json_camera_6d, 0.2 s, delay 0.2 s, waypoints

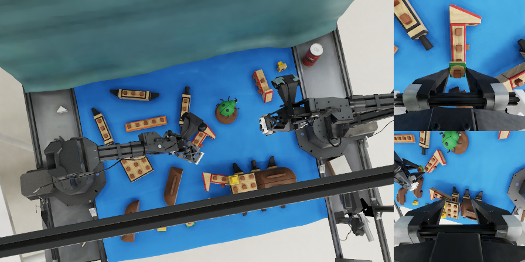R 234 -12 1154, -31 22 93, 92 -17 35, 54. L -32 65 1345, 23 10 97, 82 52 -25, 30. Camera 1399, 0 -21 -98
{"right": {"position": [0.234, -0.012, 1.154], "rotation": [-0.232, -0.961, 0.153, 0.923, -0.167, 0.347], "gripper": 0.054}, "left": {"position": [-0.032, 0.065, 1.345], "rotation": [0.525, -0.850, -0.041, 0.820, 0.518, -0.246], "gripper": 0.030}}

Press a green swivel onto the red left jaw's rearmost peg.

{"right": {"position": [0.234, -0.011, 1.154], "rotation": [-0.230, -0.961, 0.152, 0.923, -0.166, 0.348], "gripper": 0.056}, "left": {"position": [-0.028, 0.059, 1.346], "rotation": [0.532, -0.845, -0.061, 0.811, 0.528, -0.252], "gripper": 0.000}}
